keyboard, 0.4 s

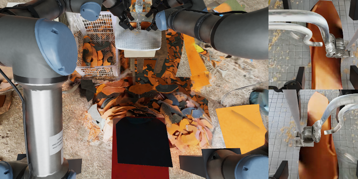R 75 743 659, -62 79 0, 0 0 100, 87. L -4 745 656, 56 83 -2, -2 -1 -100, 59. Camera 758, 1 94 35, 100 -1 0

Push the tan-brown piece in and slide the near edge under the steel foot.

L> r4 x1
